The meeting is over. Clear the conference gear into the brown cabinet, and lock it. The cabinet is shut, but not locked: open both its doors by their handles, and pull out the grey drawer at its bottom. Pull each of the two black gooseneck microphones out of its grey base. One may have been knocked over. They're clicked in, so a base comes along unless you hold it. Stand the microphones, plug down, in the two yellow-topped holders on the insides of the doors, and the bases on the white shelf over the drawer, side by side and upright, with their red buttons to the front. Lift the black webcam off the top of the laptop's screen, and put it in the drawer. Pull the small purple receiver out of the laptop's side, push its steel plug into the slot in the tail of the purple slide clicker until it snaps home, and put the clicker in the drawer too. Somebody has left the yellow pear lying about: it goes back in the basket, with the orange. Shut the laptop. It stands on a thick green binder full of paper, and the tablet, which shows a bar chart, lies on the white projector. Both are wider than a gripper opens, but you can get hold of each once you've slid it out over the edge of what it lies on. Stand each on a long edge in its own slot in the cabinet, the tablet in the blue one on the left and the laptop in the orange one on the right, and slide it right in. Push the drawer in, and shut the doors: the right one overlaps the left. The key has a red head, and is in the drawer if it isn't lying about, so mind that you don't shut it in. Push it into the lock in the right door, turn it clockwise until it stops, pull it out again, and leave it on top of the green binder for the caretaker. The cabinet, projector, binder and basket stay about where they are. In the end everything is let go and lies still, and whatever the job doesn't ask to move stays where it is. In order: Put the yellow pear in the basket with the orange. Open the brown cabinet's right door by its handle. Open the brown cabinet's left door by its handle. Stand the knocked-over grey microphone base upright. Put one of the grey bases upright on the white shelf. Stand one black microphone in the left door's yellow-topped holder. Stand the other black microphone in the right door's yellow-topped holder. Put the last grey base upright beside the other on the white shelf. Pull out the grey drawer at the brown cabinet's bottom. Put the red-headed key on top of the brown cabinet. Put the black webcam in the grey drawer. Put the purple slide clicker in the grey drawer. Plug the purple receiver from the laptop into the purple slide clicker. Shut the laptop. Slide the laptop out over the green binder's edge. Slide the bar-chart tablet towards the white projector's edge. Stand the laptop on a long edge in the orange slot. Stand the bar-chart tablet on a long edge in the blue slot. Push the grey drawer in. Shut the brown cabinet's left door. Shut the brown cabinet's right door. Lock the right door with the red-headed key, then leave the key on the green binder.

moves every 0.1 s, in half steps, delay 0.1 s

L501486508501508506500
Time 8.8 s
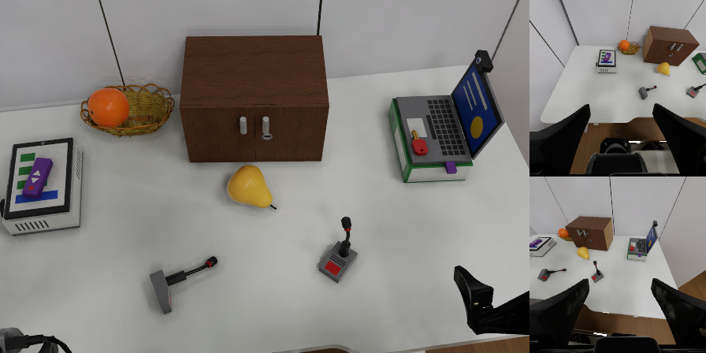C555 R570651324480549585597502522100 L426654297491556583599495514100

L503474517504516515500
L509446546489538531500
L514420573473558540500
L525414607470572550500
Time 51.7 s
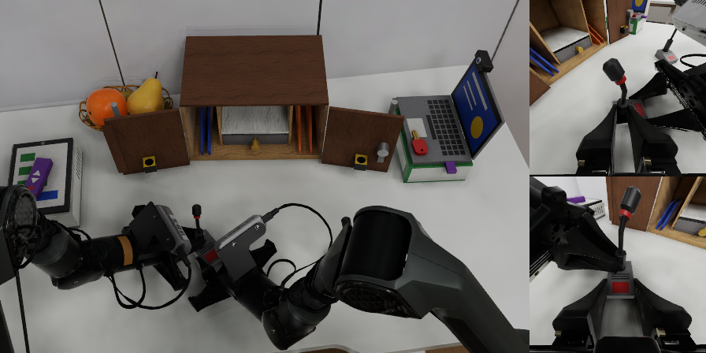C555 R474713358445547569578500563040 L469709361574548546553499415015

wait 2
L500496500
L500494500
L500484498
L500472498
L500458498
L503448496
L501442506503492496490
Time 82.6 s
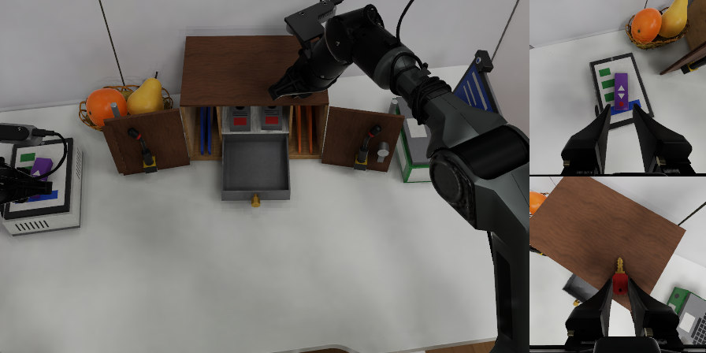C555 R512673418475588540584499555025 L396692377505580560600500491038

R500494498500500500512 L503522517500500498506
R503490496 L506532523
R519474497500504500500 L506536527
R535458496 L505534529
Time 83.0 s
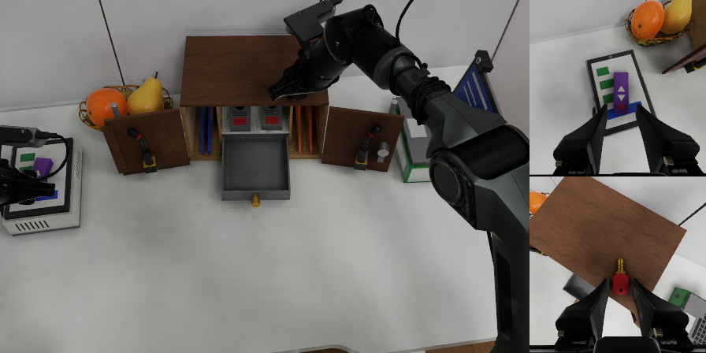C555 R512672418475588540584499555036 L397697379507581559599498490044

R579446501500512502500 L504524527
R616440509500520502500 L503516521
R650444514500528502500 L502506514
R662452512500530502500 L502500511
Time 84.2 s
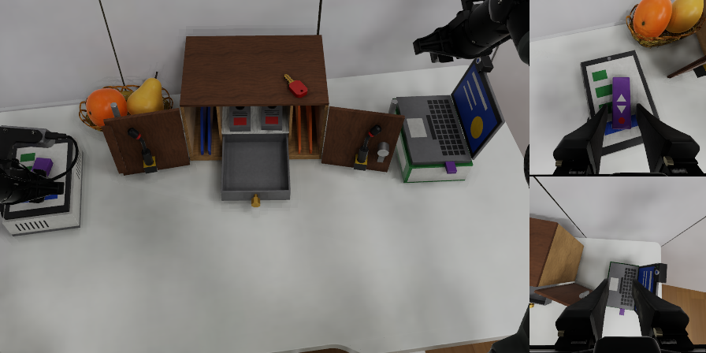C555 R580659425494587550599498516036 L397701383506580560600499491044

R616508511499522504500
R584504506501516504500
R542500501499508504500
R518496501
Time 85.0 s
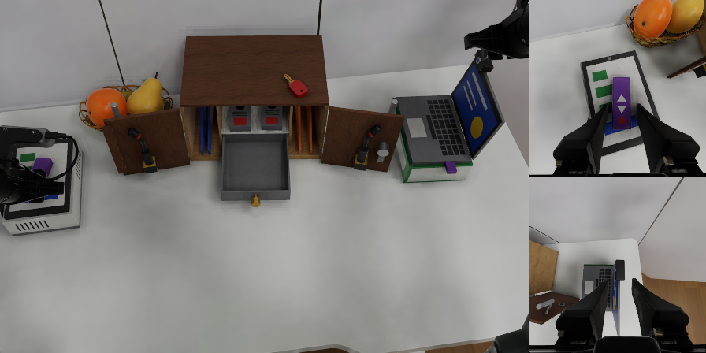C555 R596661427499586550600498506036 L397701383506580560600499491044

R503498496
R502498498
hold
hold
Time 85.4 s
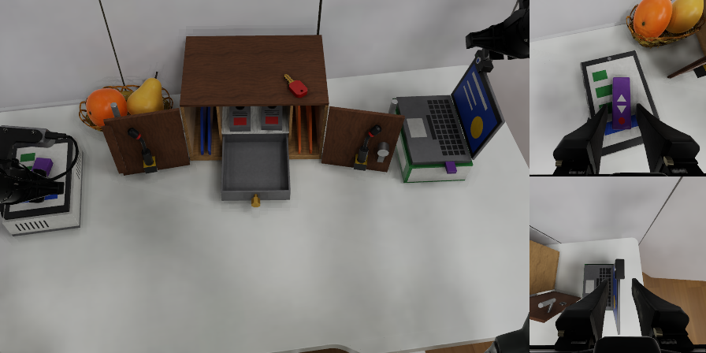C555 R596661427498587550600499505036 L397701383506580560600499491044

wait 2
R500504502502500500506
R499510504502500500506
R498520510
R499530518
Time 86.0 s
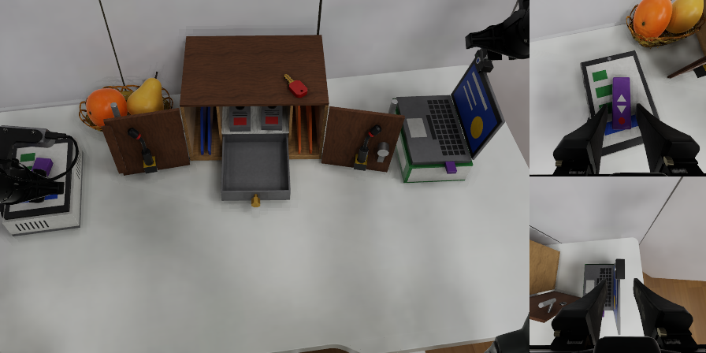C555 R596661427498587550600499505041 L397701383506580560600499491044

R498538522
R494544525
R492540525
R492536523
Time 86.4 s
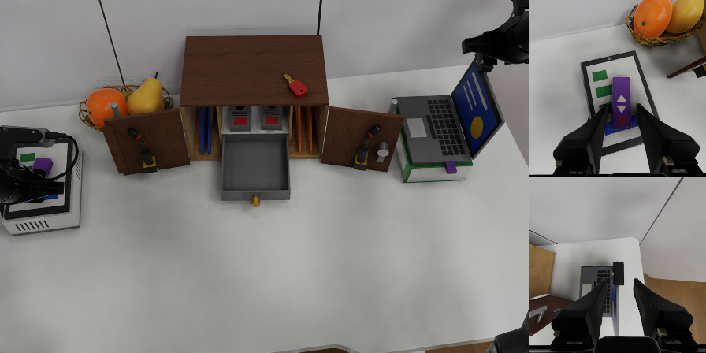C555 R597668430498587550600499504042 L397701383506580560600499491044

R493524519
R491514517
R490504513
R490498511506498499500
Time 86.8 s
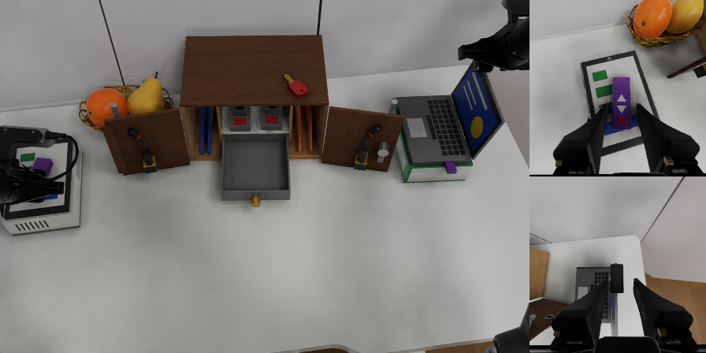C555 R597672432498587549600500504042 L397701383506580560600499491044

R491494509506498499500
R491496507
R491496505
R491496505
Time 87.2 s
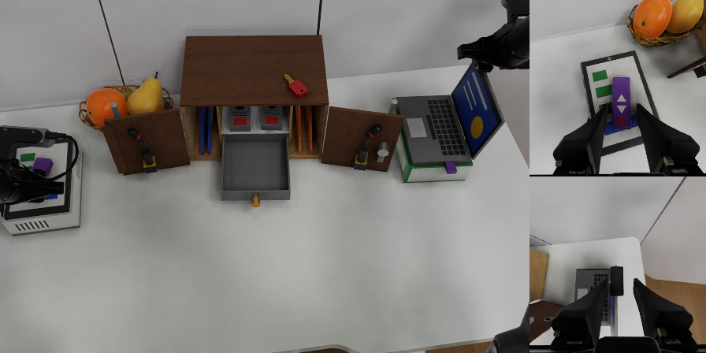C555 R597672432498587550600499504042 L397701383506580560600499491044

R491496503
R494496501
hold
R500496500
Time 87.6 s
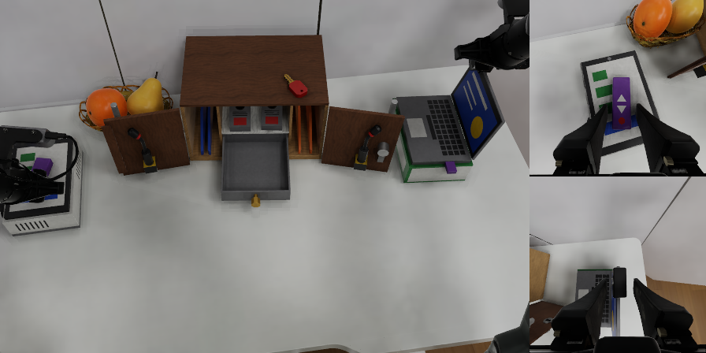C555 R596673433498586550600499505042 L397701383506580560600499491044

R500494500
R500494500
hold
hold
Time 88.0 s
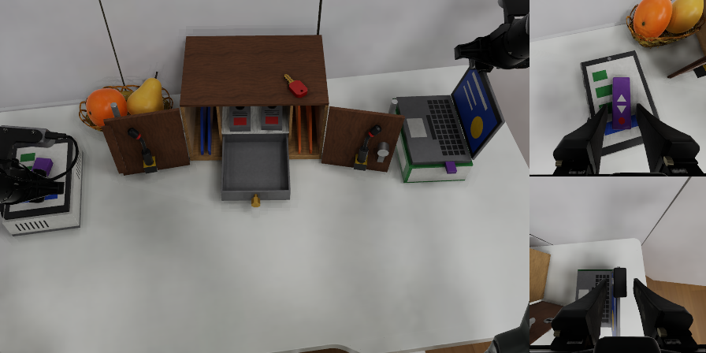C555 R596672433498586551600499505042 L397701383506580560600499491044

hold
hold
R500500500500500500469
R500500500500500500469
R500500500500500500482
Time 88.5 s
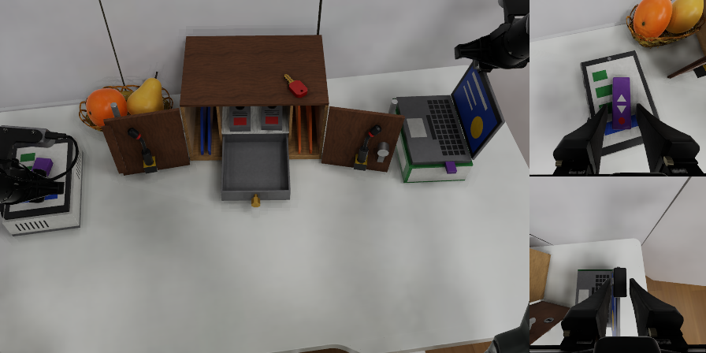C555 R596672433498586551600499505026 L397701383506580560600499491044

R502502500500500500489
R502500500500500500489
R502502500500500500489
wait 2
R500494500
R500486500
R490466488498502500490
R481446477496502501490
R455444440492504501490
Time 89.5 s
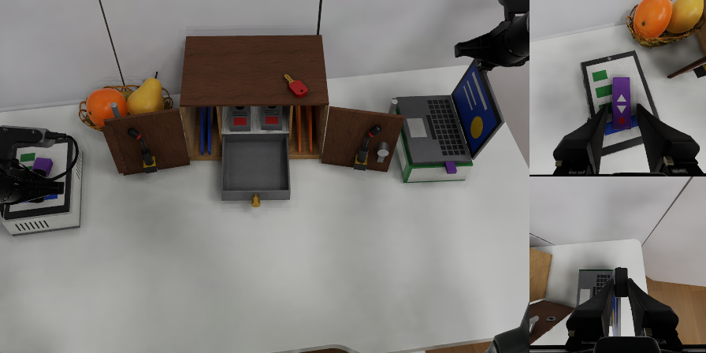C555 R595670432498586551600500505023 L397701383506580560600499491044

R431446412490504500490
R420466380486506500490
R419484361484506499490
R429504351484508497490
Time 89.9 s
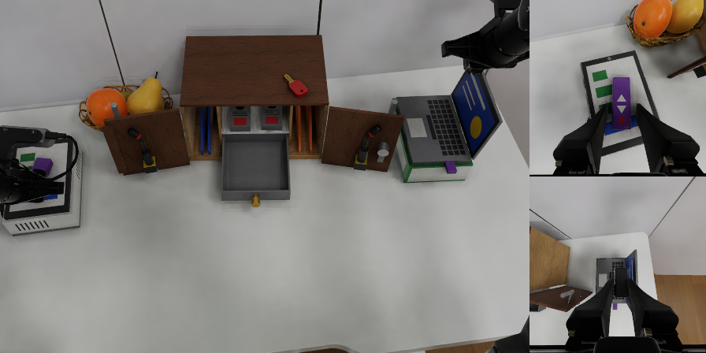C555 R584661418497588547600501504023 L397701383506580560600499491044

R435514352487508496490
R427532377489510494490
R417546401491510492490
R396562428495508491490
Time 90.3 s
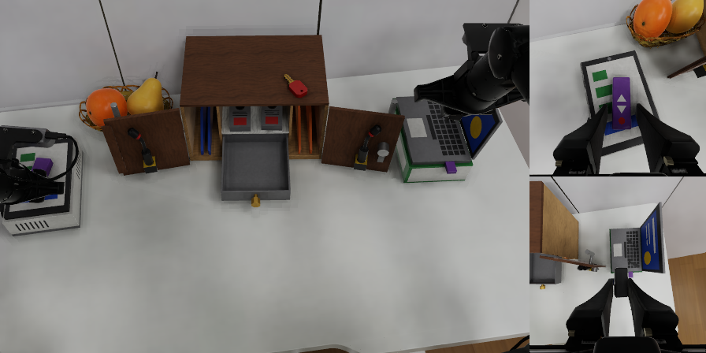C555 R568664392501592539600499500023 L397701383506580560600499491044

R384570443498508489490
R376566464503504492490
R376560478509504493490
R374558514511502496490
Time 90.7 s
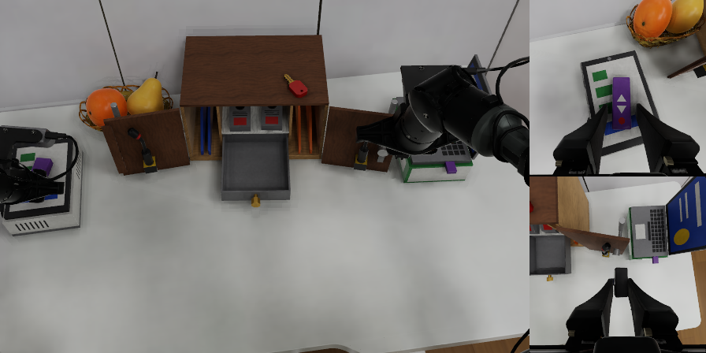C555 R550673384505592539600495499023 L397701383506580560600499491044

R371554544512500498490
R368554566512500502490
R362552575513500504490
R360560566513498504490
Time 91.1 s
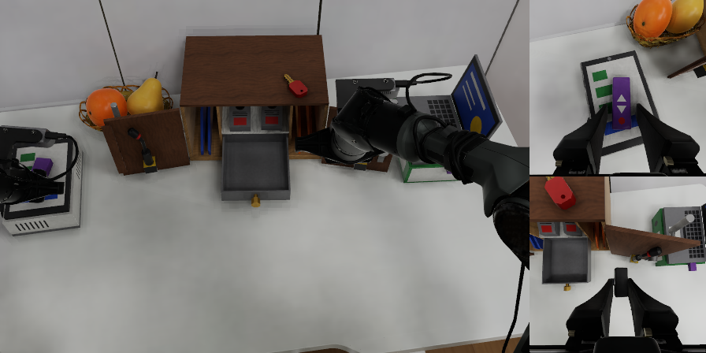C555 R525683392504590544600496500023 L397701383506580560600499491044

R359568558513498504490
R382572542510498504490
R402574529508498503490
R445568517
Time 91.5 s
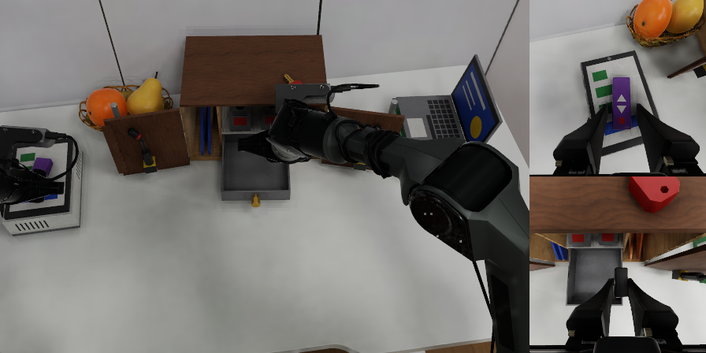C555 R504695399500587549600499502023 L397701383506580560600499491044

R472562512
R492548509
R498540510
R501528506
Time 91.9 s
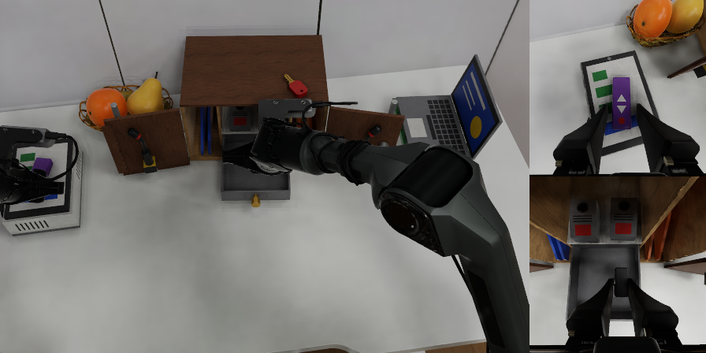C555 R500702400499587550600500502023 L397701383506580560600499491044

R504524503
R506518501
R506516501
R506514501
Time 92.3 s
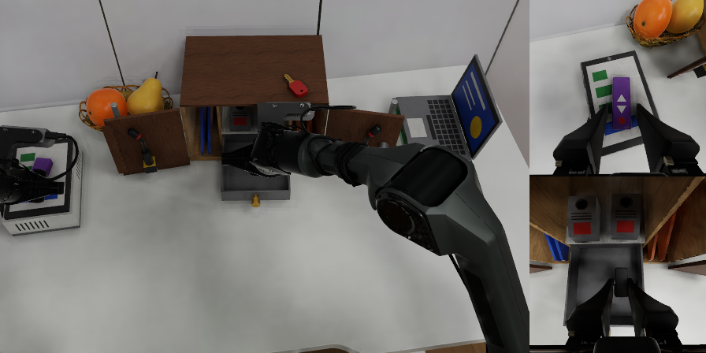C555 R500704400499586550600501501023 L397701383506580560600499491044

R506514501
R506512501
R506512501
R506510501
R504506501
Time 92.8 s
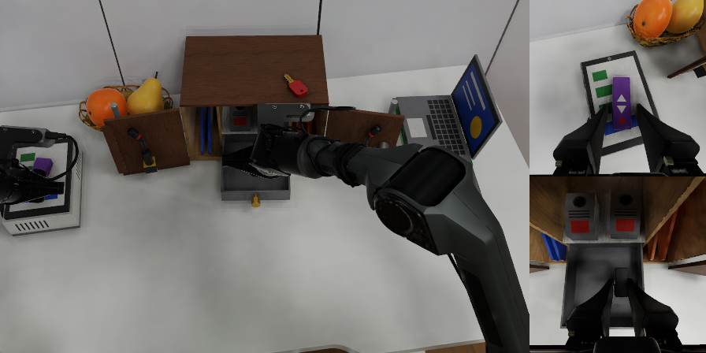C555 R500705400500586550600499502023 L397701383506580560600499491044

R504504501
hold
hold
hold
R502500500500502500514
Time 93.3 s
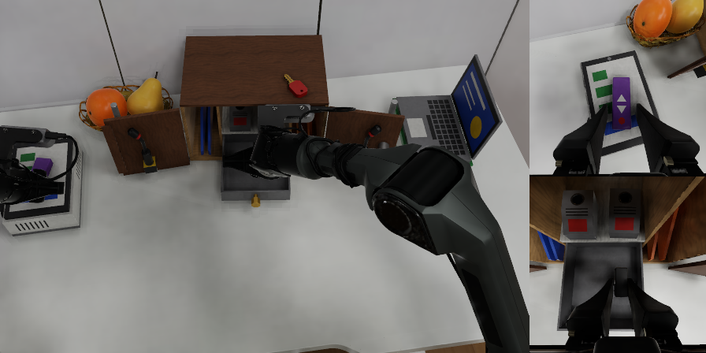C555 R500706400500586550600499502023 L397701383506580560600499491044

R502500498500500500513
R500500498500500500509
hold
hold
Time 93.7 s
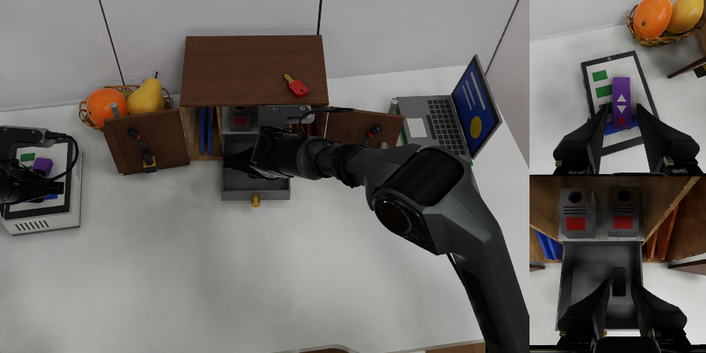C555 R501706400501586550600499501034 L397701383506580560600499491044

hold
R498490500
R500482498
R503462492
R506442489
R533432481
R561436475496498499500
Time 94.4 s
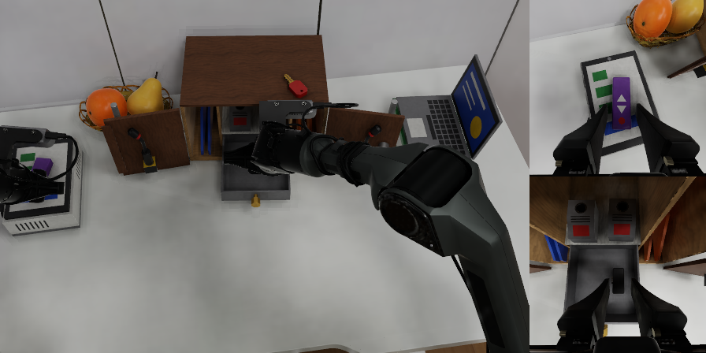C555 R502699399500586551600499502034 L397701383506580560600499491044

R600452468494496497500
R629466464492496499500
R641478454494496501500
R638484447495494503500
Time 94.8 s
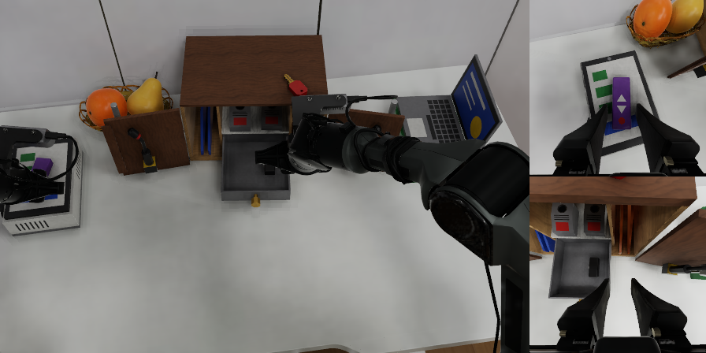C555 R521693392501588547600496504034 L397701383506580560600499491044

R630496458501492506500
R628506474505492509500
R630512501512492512500
R635514520518494513500
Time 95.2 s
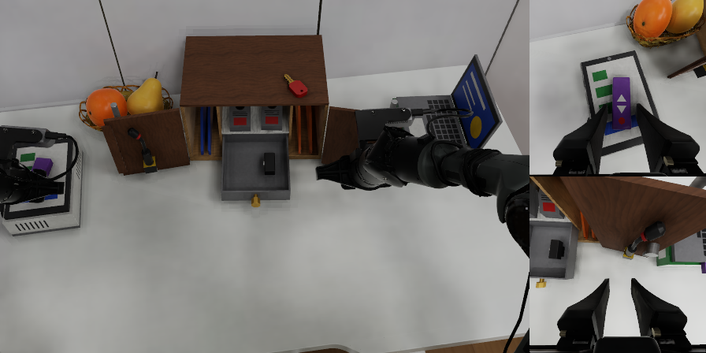C555 R544695386497588547600499507034 L397701383506580560600499491044

R640508527527496510500
R642500525533500507500
R638490514536502502500
R633482505539504496500
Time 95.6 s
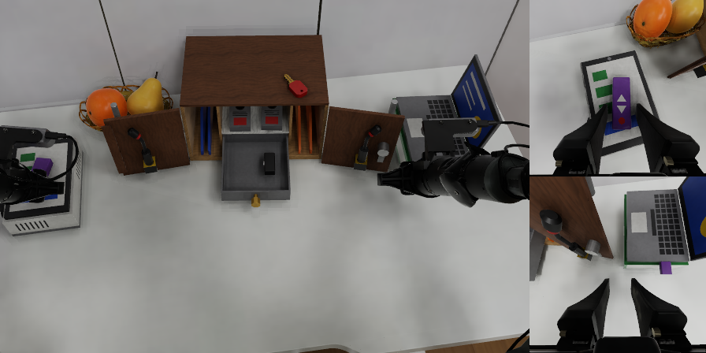C555 R566698388494582556600503507034 L397701383506580560600499491044

R601478502534504493500
R575476502527506494500
R540478504519504497500
R521482505512502498500
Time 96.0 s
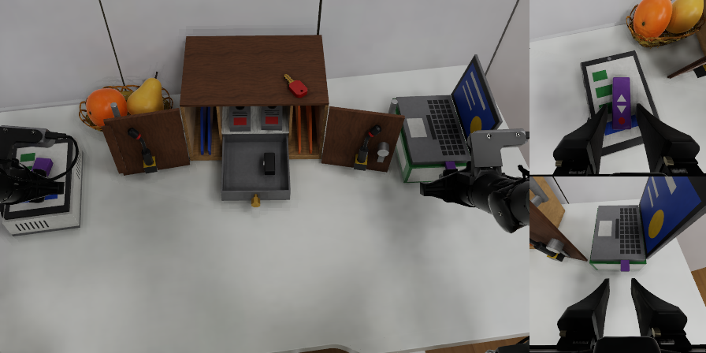C555 R582696387497573568600499505034 L397701383506580560600499491044

R509486506508502499500
R507488505506502501500
R505488505
R505488507506502501500
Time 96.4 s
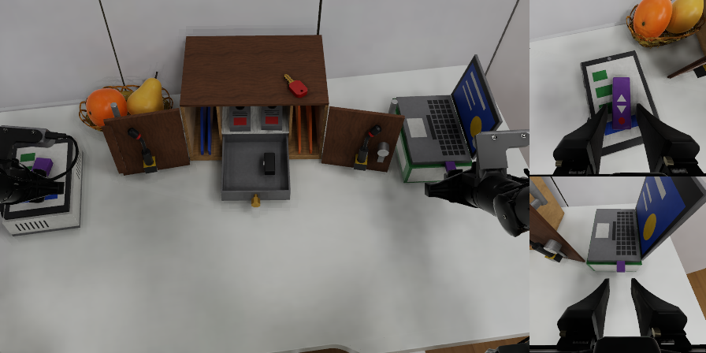C555 R583696387497572570600499505034 L397701383506580560600499491044

R503492505
R502496502
hold
hold
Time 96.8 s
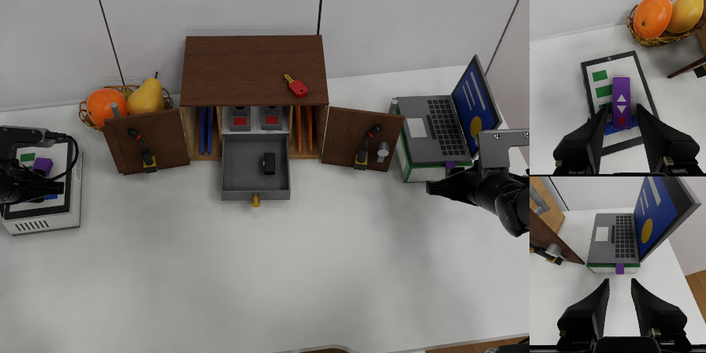C555 R583695388497570571600499505034 L397701383506580560600499491044

hold
R499504506
R498508512
R496520524
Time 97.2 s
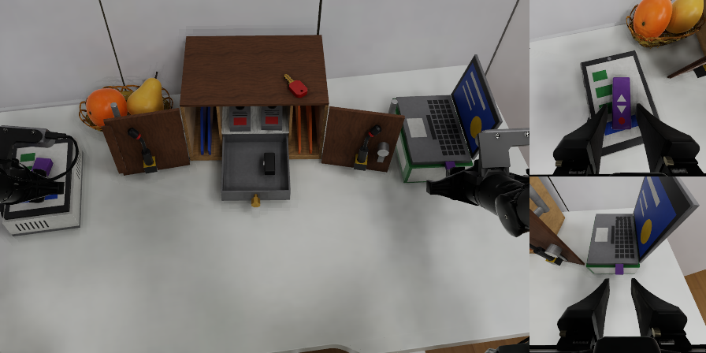C555 R583695388498570571600499505034 L397701383506580560600499491044

R493530533
R492534539
R491534541
R491528533
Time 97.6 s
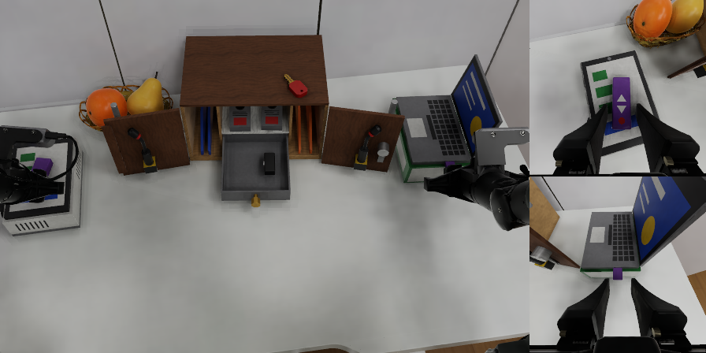C555 R584699393498570571600499503034 L397701383506580560600499491044

R492522525
R492514515
R492508511
R491506507
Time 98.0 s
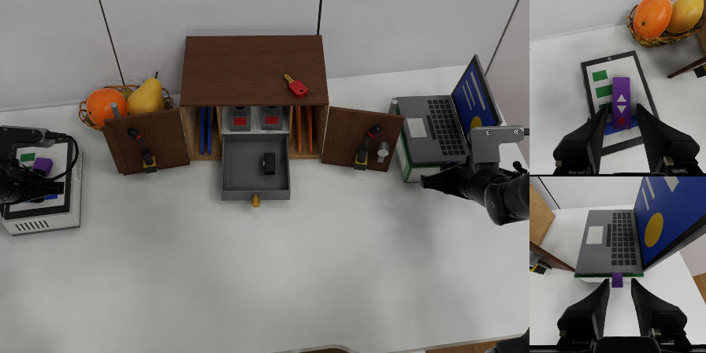C555 R584702395499570571600499503034 L397701383506580560600499491044

R491506507
R491506507
R491506507
R493504505
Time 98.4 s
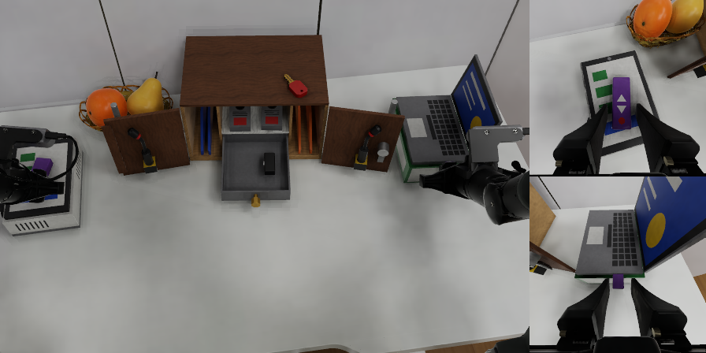C555 R583702395498570571600499504034 L397701383506580560600499491044

R498502502
hold
hold
hold
R500500500500500500467 L500500500500502500460
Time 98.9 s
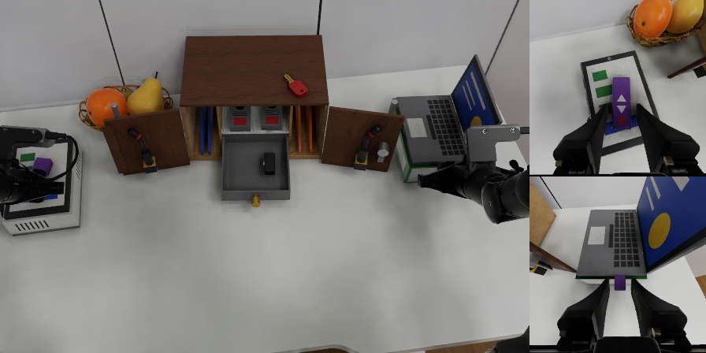C555 R582702396498570571600499504034 L397701383506580560600499491044

R500500500500500500467 L500500500500502500460
R500500500500500500481 L500500500500502500471
R500500500500500500485 L500500500500500500474
R500500500500500500486 L500500500500500500474
